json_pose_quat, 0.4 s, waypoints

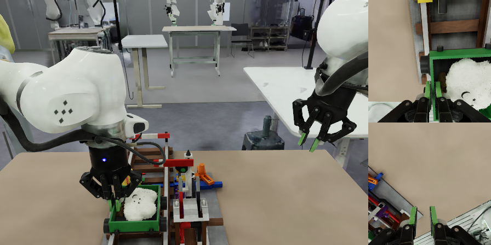R 443 -316 240, 11 18 -98, -65 -73 -21, 19. L 366 131 124, 0 1 -100, 6 -100 -1, 5. Camera -108 -34 557, 90 1 -43, 1 -100 -1
{"right": {"position": [0.443, -0.316, 0.240], "rotation": [0.105, -0.930, 0.352, -0.019], "gripper": 0.019}, "left": {"position": [0.366, 0.131, 0.124], "rotation": [0.007, -1.000, -0.029, 0.002], "gripper": 0.005}}

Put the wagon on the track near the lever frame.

{"left": {"position": [0.367, 0.130, 0.112], "rotation": [0.004, -1.000, -0.028, 0.003], "gripper": 0.000}}
